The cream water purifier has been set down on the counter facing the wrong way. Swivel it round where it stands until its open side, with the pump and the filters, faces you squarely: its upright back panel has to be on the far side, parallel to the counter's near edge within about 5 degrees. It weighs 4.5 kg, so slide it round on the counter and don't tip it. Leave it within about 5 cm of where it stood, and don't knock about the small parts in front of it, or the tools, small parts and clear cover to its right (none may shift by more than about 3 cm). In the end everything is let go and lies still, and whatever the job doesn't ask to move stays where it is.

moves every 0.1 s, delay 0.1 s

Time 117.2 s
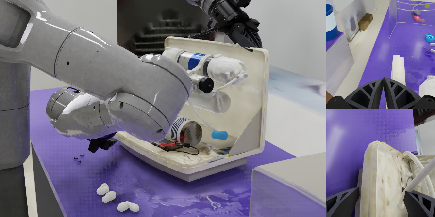C518 R473605519531548582550418529050e496549406 L559546499549558434419501441011e448495550

R498502506500502501500 L498505493499503501490
R499502507500503501500 L498505492500504501490
R499502507501502501500 L497505492500504501491
R498502506501502502500 L497505492500504501490
R499502506500502502500 L497505494499504502490
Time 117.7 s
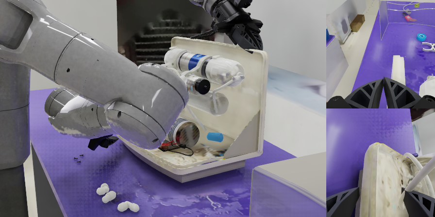C518 R474606521534548581553419525050e494552408 L558546496544557431416501446011e450497547

R499502506500502501500 L497505494499503502491
R499502505 L498506495500502501491
R499502504500502501500 L497505495500502501491
R499502504 L497505495500503501490
R498502505501501501500e502500509 L497505496
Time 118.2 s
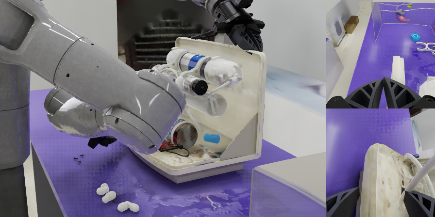C518 R474606523536548580555420523050e494555410 L557546493540557429413501452011e452498545

R499502504e503499509 L497506496500502502491
R498502504500500500500 L497506497e503500492
R499502503500501500500 L497506497499501502491e503499493
R499502502 L498506500
R500502502 L498505500501501502491
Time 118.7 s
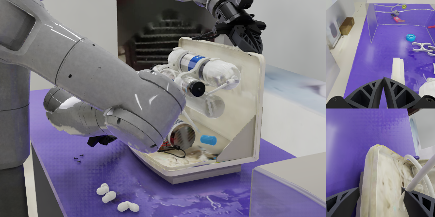C518 R474606525538547580556420521050e494555412 L556547490538557427411501454010e453498542

R501502503500501501500 L498504500
R500502503e502498508 L497505499500501502491
R500502503e503498509 L497506499
R500502503500501499500 L498506498500501502491
R500503502 L498507498
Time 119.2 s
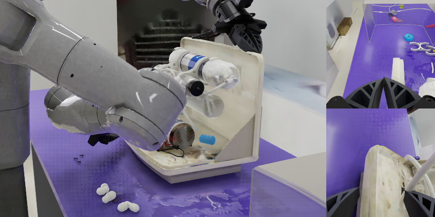C518 R475605526539547579557420520050e494555414 L556546489536557426410501457010e453498541

R499504502e502498506 L498508499
R498505501e504496506 L498509501
R498506501 L498510501
R498507500 L498510502
R498506500 L499509503
